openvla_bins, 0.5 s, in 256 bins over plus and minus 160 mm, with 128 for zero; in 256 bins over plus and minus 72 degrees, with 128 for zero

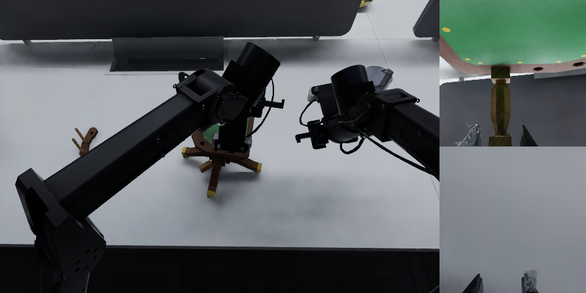R 238 -22 724, -6 15 99, 98 -19 9, 30. L 41 -106 652, 11 -22 97, -99 -15 8, 29. Camera 707, -3 -54 -84

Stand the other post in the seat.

128 128 128 128 128 128 89 119 135 99 128 128 126 179
